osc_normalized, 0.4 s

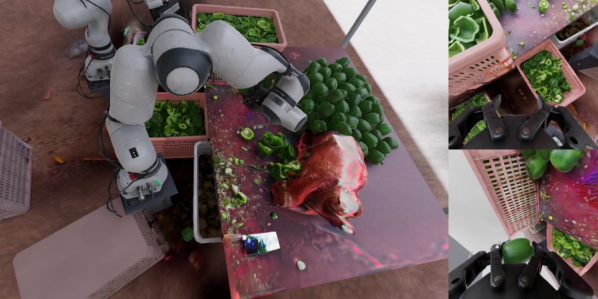R 531 -250 619, -9 95 -29, -36 -31 -88, 66. L 320 184 614, 14 -22 -97, -82 -58 2, 89. Camera 68 -814 1302, 29 38 -88, 88 -46 9

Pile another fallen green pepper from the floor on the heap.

[0.345, -0.088, 0.081, -0.204, -0.082, -0.071, 0.40, 0.000, 0.006, 0.002, 0.000, 0.000, 0.000, -0.99]
